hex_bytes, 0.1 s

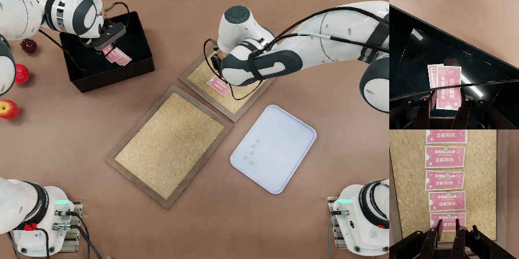R 101 981 561, -1 100 2, 72 2 -70, 29. L -350 946 669, -3 100 -2, -71 -3 -70, 47. Camera 1038, -1 94 34, 100 1 0

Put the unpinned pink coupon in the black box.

800800800800800800ADD7F680387C8027F37FEEBC
